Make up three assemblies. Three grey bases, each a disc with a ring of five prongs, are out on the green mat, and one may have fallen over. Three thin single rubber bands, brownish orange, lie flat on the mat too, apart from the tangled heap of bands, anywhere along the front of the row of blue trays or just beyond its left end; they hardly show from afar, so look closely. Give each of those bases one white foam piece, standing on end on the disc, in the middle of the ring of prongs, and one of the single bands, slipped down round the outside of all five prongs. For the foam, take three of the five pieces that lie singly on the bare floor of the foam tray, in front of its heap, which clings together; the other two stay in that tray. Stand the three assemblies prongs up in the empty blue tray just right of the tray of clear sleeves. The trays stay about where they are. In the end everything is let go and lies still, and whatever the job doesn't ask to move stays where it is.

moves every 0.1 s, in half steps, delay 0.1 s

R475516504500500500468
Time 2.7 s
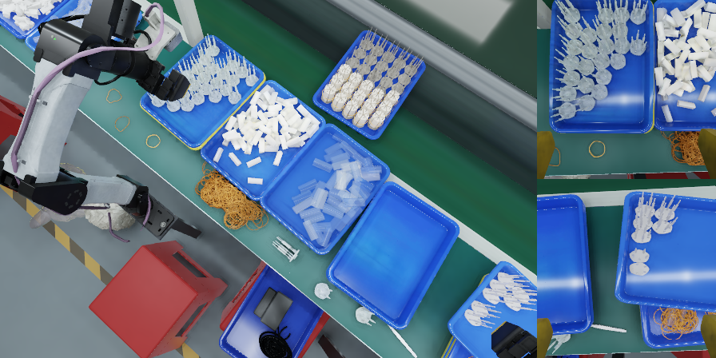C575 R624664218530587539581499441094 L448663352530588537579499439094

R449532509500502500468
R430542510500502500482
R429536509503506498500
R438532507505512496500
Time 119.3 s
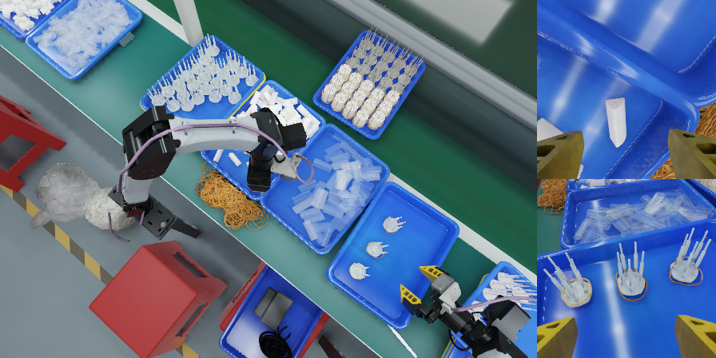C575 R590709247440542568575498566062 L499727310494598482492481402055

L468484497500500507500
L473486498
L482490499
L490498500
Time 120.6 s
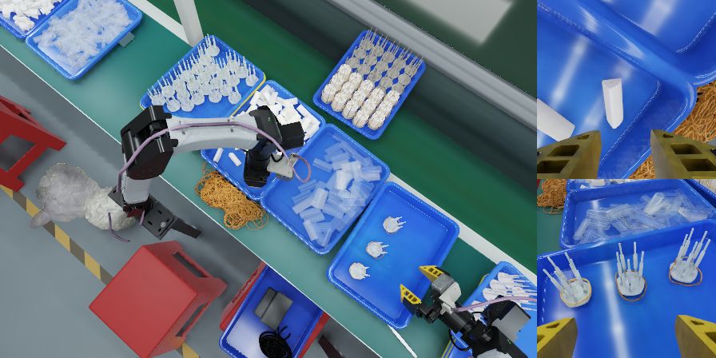C575 R590709247440542568575498566062 L496726310489598482493481402032

L506546501494500512500
L500536500498500507500
L503532500
L503538500
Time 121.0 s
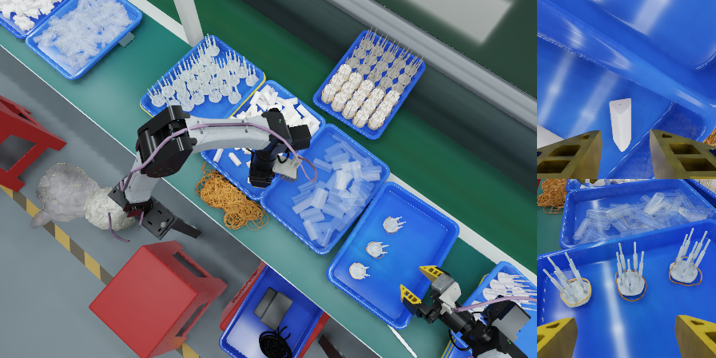C575 R590709247440542568575498566062 L498731311484597480494479403031

L502542499
L502544499
L502544499
L502538499
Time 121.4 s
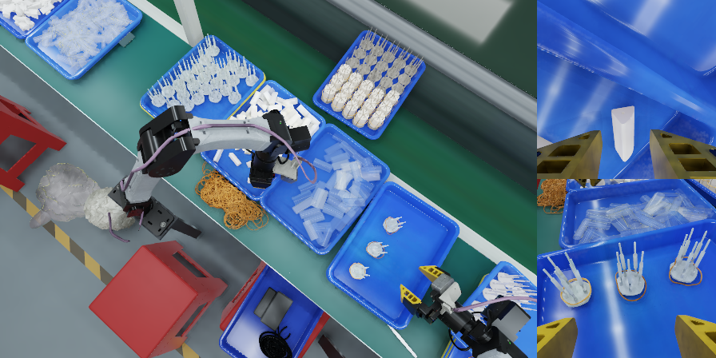C575 R590709247440542568575498566062 L498734311484597480494479403031

L502532499
L502528499
L502526499
L500526500
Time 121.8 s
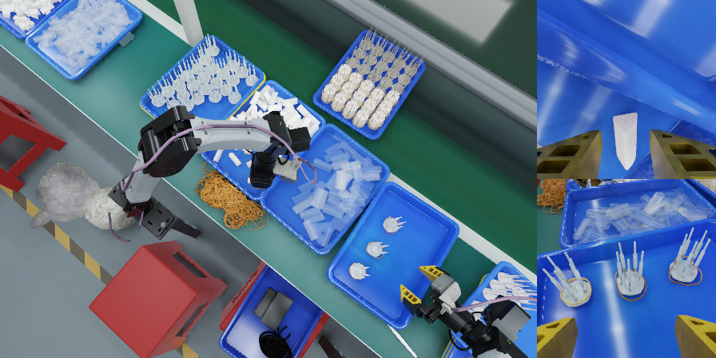C575 R590709247440542568575498566062 L498735311484597480494479402031

L499526498
L499522498
L502512499
L502510499
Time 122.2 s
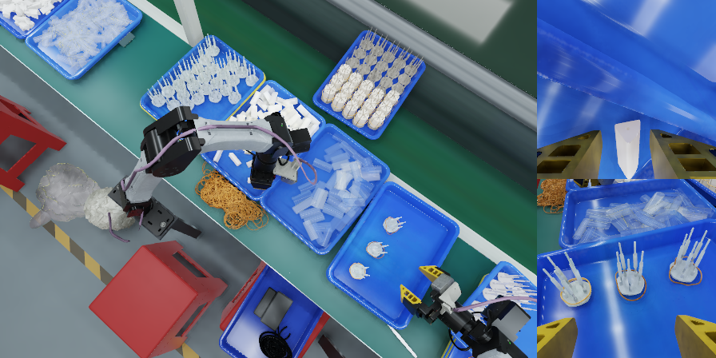C575 R590709247440542568575498566062 L498737311483596479494478403031

L502510499
L502510499
L502510499
L502510499
L502510499
L502510499
L502510499
L502510499
L500510497498500501476
L501510494498500501476
L500508490496500501488
L498504484
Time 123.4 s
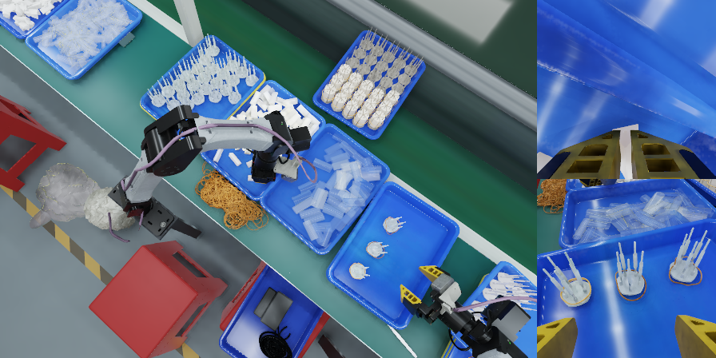C575 R590709247440542568575498566062 L499737313483597481495480402005

L498504484494500502500
L498504484494500502500
L498504484
L496504485
L499462486498500491500
L501420484501500482500
L507394480497504467500
L517370480497506452500
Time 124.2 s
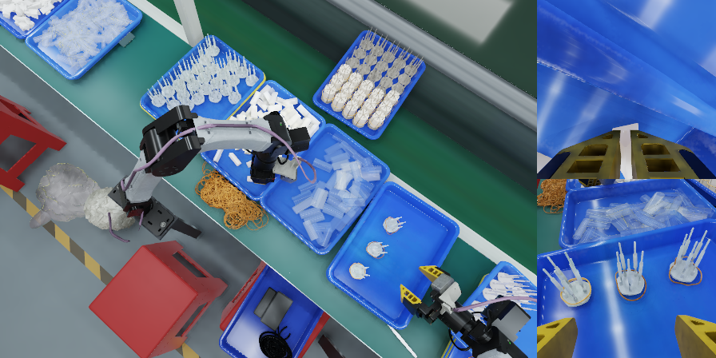C575 R590709247440542568575498566062 L498736311484597480494479402005

L522386489497504457500
L519418496501502469500
L513454500501502482500
L507468502503502488500
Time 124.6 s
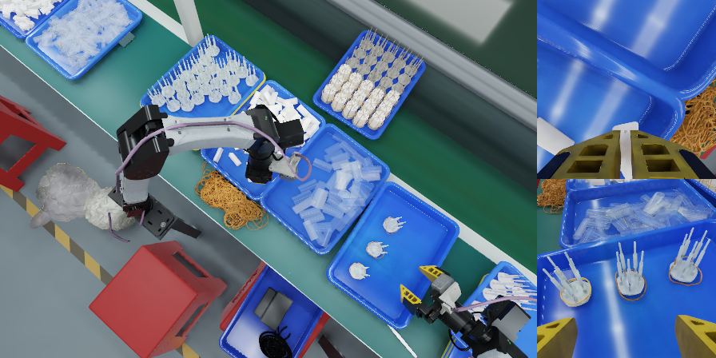C575 R590709247440542568575498566062 L499725309498598478489478403005

L506468505504500489500
L506466505504500489500
L506466505504500489500
L506470505503500490500
